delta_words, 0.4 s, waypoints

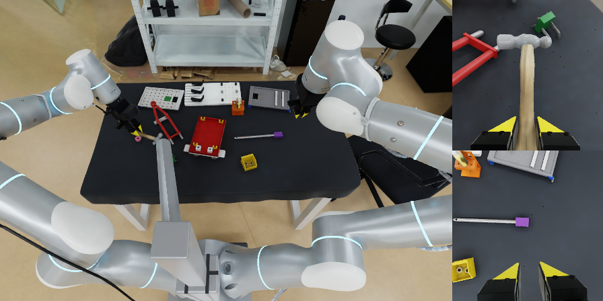R 292 714 630, -3 99 17, 98 0 18, 17. L -388 900 679, 36 91 -22, -40 -6 -92, 17. Camera 965, 1 84 55, 100 -2 0

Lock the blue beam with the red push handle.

R right 0 tipaway 0 close 1 L left 27 down 20 near 39 tipaway 3 tipleft 1 close 17
